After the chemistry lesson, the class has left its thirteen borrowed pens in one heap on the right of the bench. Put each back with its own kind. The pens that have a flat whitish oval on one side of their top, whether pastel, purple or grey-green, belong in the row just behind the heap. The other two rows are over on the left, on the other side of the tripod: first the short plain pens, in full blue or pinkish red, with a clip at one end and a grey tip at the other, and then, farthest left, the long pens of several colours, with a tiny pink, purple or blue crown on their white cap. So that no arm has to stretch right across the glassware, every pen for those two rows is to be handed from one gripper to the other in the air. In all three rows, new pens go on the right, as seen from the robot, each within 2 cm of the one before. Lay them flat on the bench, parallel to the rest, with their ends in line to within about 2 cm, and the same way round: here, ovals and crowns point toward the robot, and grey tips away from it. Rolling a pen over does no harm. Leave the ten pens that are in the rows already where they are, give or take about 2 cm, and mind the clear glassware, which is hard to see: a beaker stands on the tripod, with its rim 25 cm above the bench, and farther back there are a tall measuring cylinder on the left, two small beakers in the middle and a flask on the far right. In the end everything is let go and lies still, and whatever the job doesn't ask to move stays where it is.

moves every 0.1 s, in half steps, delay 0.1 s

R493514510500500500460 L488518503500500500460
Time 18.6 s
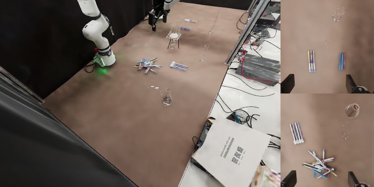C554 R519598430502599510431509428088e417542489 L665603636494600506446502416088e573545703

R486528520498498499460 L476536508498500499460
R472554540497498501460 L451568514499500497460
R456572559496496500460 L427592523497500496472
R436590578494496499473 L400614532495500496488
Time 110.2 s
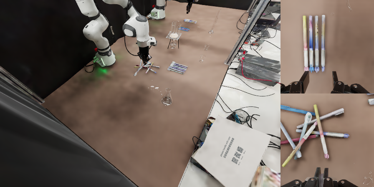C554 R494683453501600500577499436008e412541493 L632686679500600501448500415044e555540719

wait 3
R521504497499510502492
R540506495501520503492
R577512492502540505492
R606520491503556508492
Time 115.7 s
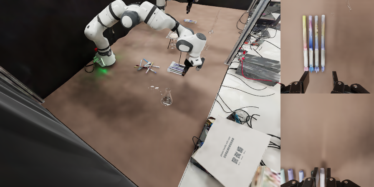C554 R576710441488599506449499414016e478599477 L632687679500600501448500415044e555540719

R503500504
hold
hold
hold
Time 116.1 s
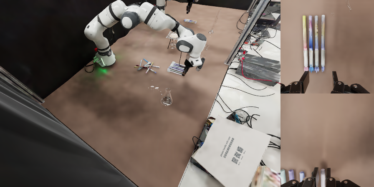C554 R577710442488599507449500414016e478599477 L632687679500600501448500415044e555540719

hold
R498484499
R498466499
R494434499499498502500
R488406501499496502500
R461400508499480497500
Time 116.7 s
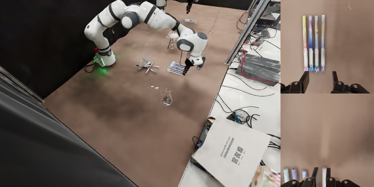C554 R578705442488599508449501414016e477597477 L632687679500600501448500415044e555540719

R432408512500464496500
R395432521500448496520
R369452528500438496520
R348474536501428494520
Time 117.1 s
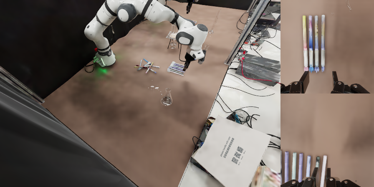C554 R572694443490599507466503406028e472585478 L632687679500600501448500415044e555540719

R333486542502422492508
R319492544500414491500
R308494545500408491500
R300492548499402488500
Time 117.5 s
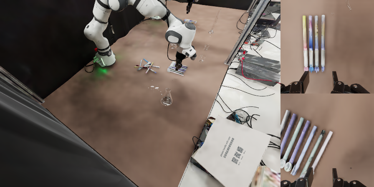C554 R554694447492600506504506400036e460568480 L632687679500600501448500415044e555540719

R294490550499400488500
R290488550497398488500
R290488550494396488500
R292490549493396488500
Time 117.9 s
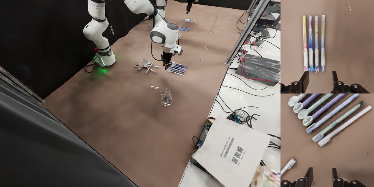C554 R530695453495600505551507414036e446555482 L632687679500600501448500415044e555540719

R297494549493398488500
R325516542492414489500
R353536534493430492500
R398544524495454493500
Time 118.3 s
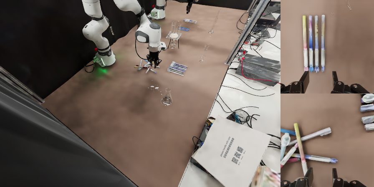C554 R507698459498600502583503444036e434548485 L632687679500600501448500415044e555540719

R435546515495470496500
R461528508495482496500
R476518504495488496500
R479510501496490498500
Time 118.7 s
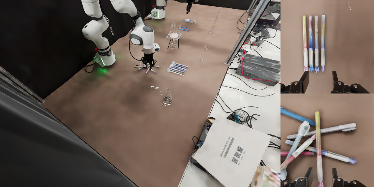C554 R502703461499600501587501451036e433547486 L632687679500600501448500415044e555540719

R479506503496490498500
R479504503496490498500
R479504503496490498500
R479504501496494498500
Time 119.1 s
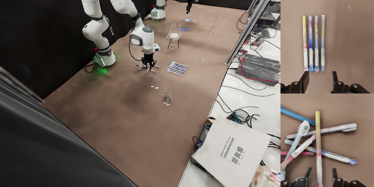C554 R501704461500600501588501453036e433547485 L632687679500600501448500415044e555540719

R482502500
R489498499
R494494499
R498490499
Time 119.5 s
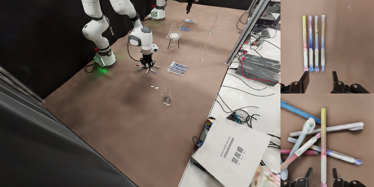C554 R499705461500600500589500454036e433547485 L632686679500600500448500415044e555540719

R500490500
R500490500
R498492499
R497496501
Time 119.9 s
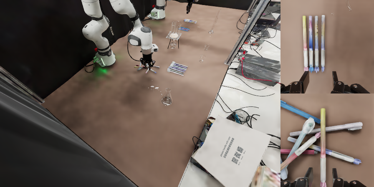C554 R499704461501600500589499454036e433547486 L632686679500600500448500415044e555540719

hold
hold
hold
hold
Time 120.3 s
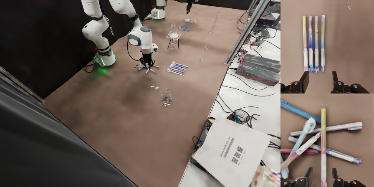C554 R499704461500600500589499455036e432547486 L632686679500600500448500415044e555540719

hold
R500512500
R502524501
R502532501
R503540499
R505544498
R508546497
R511542496
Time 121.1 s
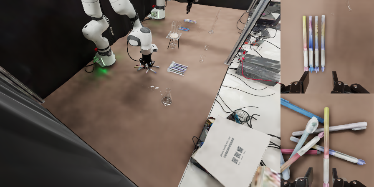C554 R498707462500600500589500455036e434548485 L632686679500600500448500415044e555540719

R512538494
R512532493
R514530493
R515526492
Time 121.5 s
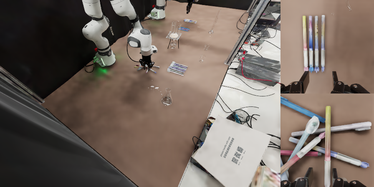C554 R497708462500600500590500455036e435549484 L632686679500600500448500415044e555540719

R515526492
R515524492
R515524492
R515524492
R515524492
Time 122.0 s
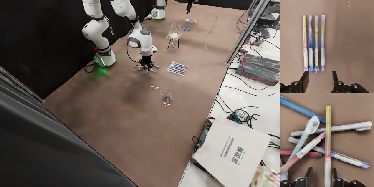C554 R497709462500600500590500455036e437549484 L632686679500600500448500415044e555540719

R514522493
R512518497
R510510498500500500464
R506502501500500500464
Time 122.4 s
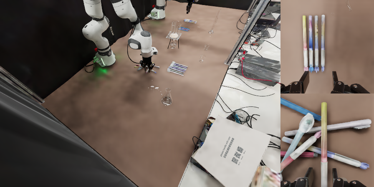C554 R499712461500600500589500454036e439551482 L632686679500600500448500415044e555540719

R504496502500500500464
R499492502500500500479
R496492503500500500489
R496494503500500500489
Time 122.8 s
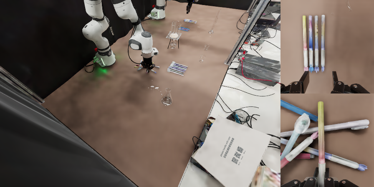C554 R500713461500600500589500454011e440551482 L632686679500600500448500415044e555540719

R496494503500500500489
R495494502
R495494502
R495494502
R495494502
R495478502
R495464502
R495438502
R492418503
R495386496502508501490
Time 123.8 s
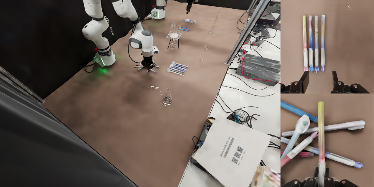C554 R500707460500600499589500455011e435548485 L632686679500600500448500415044e555540719

R498364490502514501490
R502356481501520498490
R509356471501526498490
R512386470501524498490
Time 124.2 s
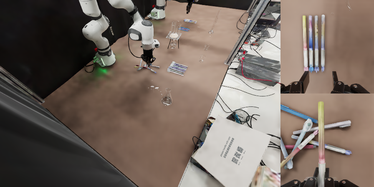C554 R501688458500600499585500448011e422543491 L632686679500600500448500415044e555540719

R510416474503520499490
R510456483504514500490
R507484490504508500490
R507498495504504500490
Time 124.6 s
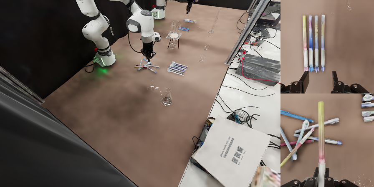C554 R502677455500600498581498441011e413541495 L632686679500600500448500415044e555540719

R506502496
R506502496
R506502496
R506502496
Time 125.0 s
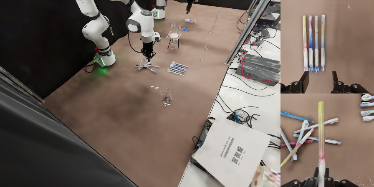C554 R501677455501600499580499440011e413541495 L632686679500600500448500415044e555540719

R508502497
R507504499
R506506501
R506506501
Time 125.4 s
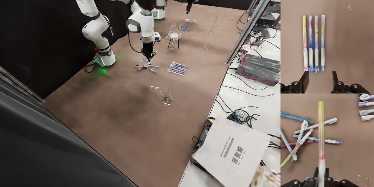C554 R502676454501600499580499440011e414541495 L632686679500600500448500415044e555540719

R504506500
R503504499
hold
hold
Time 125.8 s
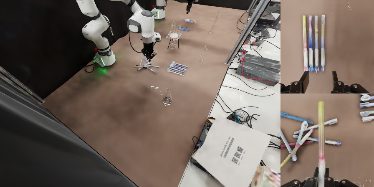C554 R502677454500600500580500441011e415541495 L632686679500600500448500415044e555540719

hold
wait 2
R501494521504508497490 L487492485496500503500
R503488541507518495490 L475482468494500504500
R507478579515532492490 L452466437488502507500
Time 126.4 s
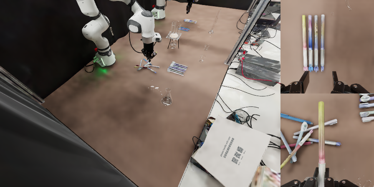C554 R503677456501600502579500438011e415541495 L630686678499600500448499414044e554540720

R507468610520544490490 L433450413484502510500
R503456641525556490490 L413438390479504512500
R498448661528564489490 L403430378476504513500
R492444669531568491490 L400426375476502513500
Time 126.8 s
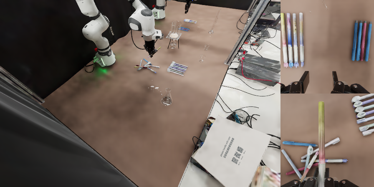C554 R509674473508598516562507422011e411541498 L619678663492599490448488416044e548541724

R488444669534570494490 L400426375476502513500
R487446667535568497490 L400428375476500513500
R489448663538568498490 L403428374475498515500
R492450660539566501490 L404428372477496516500
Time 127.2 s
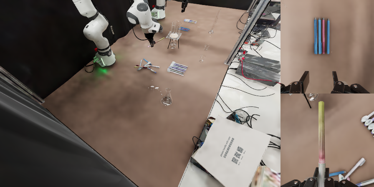C554 R512666500519593531534524409011e403540503 L603668644485596477447472420044e542542731

R494452657540566504490 L407426369477496516500
R498456652541564506490 L408426367477496516500
R500458648540562508490 L407426365479498516500
R503460646543560512490 L409426366478496518500
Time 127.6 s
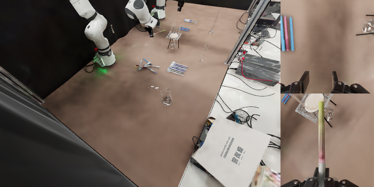C554 R515659526528584546505547412011e397541506 L587657625477591465450458425044e542543735

R506460645542558514490 L411428362478496518500
R509458644545556517490 L413430361479496516500
R517456646547554518490 L417434358480496515500
R543462618542546518490 L417440354480494515500
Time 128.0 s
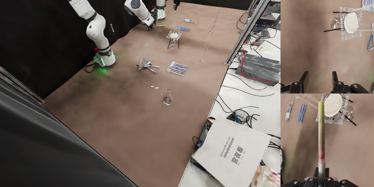C554 R517653551536573558479567428011e396541506 L571644607468582453453443432044e544543736

R570474589536538517490 L419446350481494516500
R563474563521526512490 L419454346483494516500
R547474556509516509490 L420458342483496516500
R553472543503512508490 L427476343484496515500
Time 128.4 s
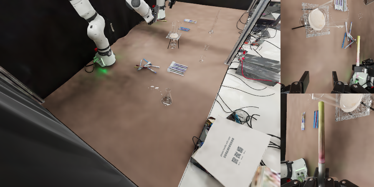C554 R524646564541566563468575443011e400541507 L555631590462572442460431440044e546542732

R562466536501510507490 L431494343486498511500
R564470519499508506490 L449534360493498505500
R562480510497506505490 L462566375
R543498498496506505490 L478580394
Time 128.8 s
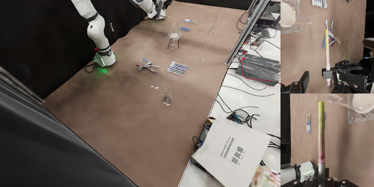C554 R532639570541564564466577445011e405541507 L543628574457565437463424447044e549541720

R528508491496506505490 L488582410505494498500
R516512485496506505490 L493572421505494498500
R510510485496506505490 L498562430504494497500
R506508483496504505490 L503548444
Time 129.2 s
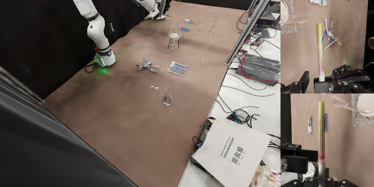C554 R534639571541564564466577446011e408541507 L539636566457566438463424446044e550541709

R505506485496504505490 L508540455
R504506487496504503490 L512534466
R503506493 L512530470
R502504496 L514530471
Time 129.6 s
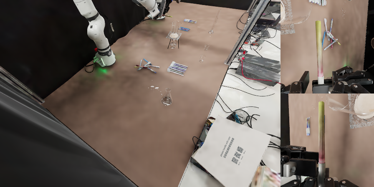C554 R535640569542566563464575445011e409541507 L539637564457565438463424446044e551541705

R500504500 L511530472
L509530476
L507528481
R498498504 L506522487
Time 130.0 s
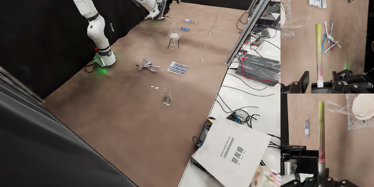C554 R535640569542566562463575445011e409541507 L540639561459566437464425445044e551542703

R498498504 L504512495
hold
L502494505
L499492506
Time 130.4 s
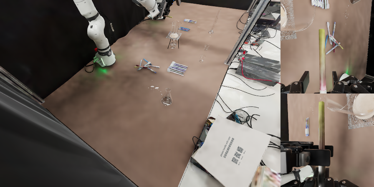C554 R535640569542566562463575445011e409541507 L541642560459567438464426444044e552542700

L499492506
L498494508
L498494508
L500484509
L503474512
L503476512
L501482512
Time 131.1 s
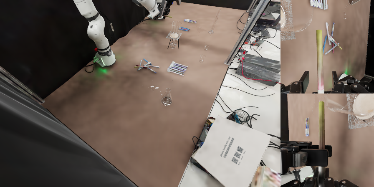C554 R535640569542566562463575445011e409541507 L541639559460566437464425445044e551542700

L500492513
L499500515
L499504515
L499504515
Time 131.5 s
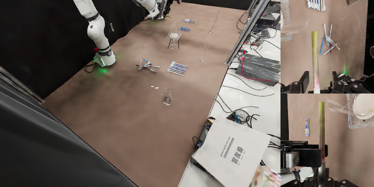C554 R535640569542566562463575445011e409541507 L541638559460566436464425445044e551542701

L499504515504502502460
L498502513504502502460
L500500509502502501460
L502498505502500501472
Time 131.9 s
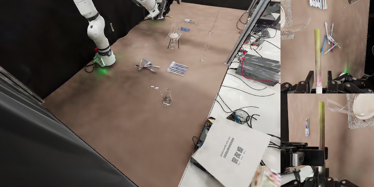C554 R535640569542566562463575445011e409541507 L541639561459567438464426444012e551542702

L500496500500500500488
L498496499500500500489
L498496499500500500489
L498498499500500500489
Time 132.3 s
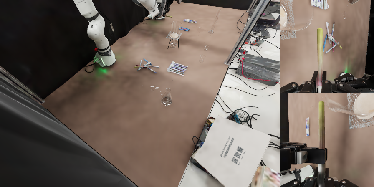C554 R535640569542566562464575445011e409541507 L541639561459567438464426444010e551542702

hold
hold
hold
hold
hold
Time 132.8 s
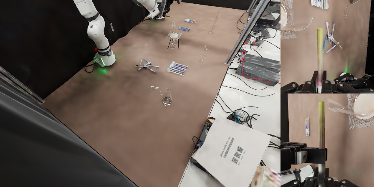C554 R535640569542566562464575445011e409541507 L541638561459567438464426444010e551542702

hold
R498502499500500500521
R499502497500500500521
R499502497500500500521
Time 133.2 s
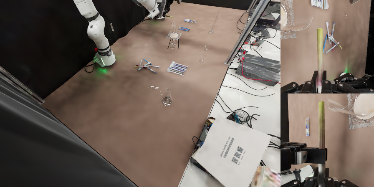C554 R535640569542566562463575445020e409541507 L541638561459567438464426444010e551542703

R498502499500500500512
L504504497
L505508498
L505508498
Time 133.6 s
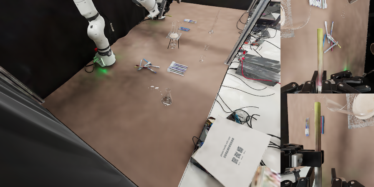C554 R535640569542566562463575445032e409541507 L541637561459567438464425444010e551542703

L505508498
L505508498
L504508497
L502506496
R493484488 L502506496
R483472476 L502506496
R464464445502506510500 L512502512
R443460420505512518500 L524500529
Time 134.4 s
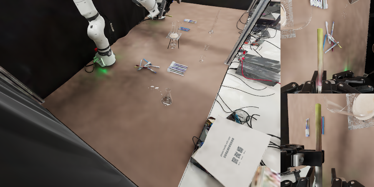C554 R535639567542566562462575446032e406541507 L541638561459567438464426444010e551542704

R422492390510530540500 L548500563503500499490
R406524371513544555500 L564498593504502495490
R397552362514554569500 L584500620511502492490
R397568362514560573500 L595502639514502489490
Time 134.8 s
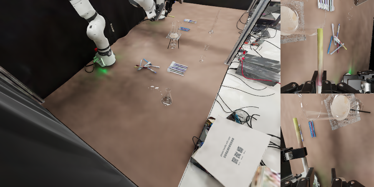C554 R526641550537572559436566460032e397541506 L550641569461571441462429441010e552541708

R402570362512564572500 L600508648519500489490
R405570364510566571500 L600512648519500487490
R406568367508568571500 L597516644522498486490
R408568367507570570500 L595518641520498485490
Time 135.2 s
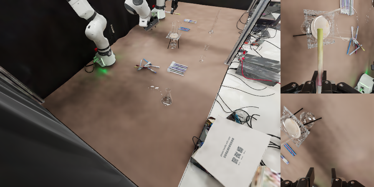C554 R514653530528580553408538491032e393541507 L568646589467580450457440433010e550540719

R408566367506574567500 L595524636520498485490
R410566368504574566500 L594528633519500487490
R410566368500576564500 L594534632519500487490
R411568366498578564500 L594536627519500487490
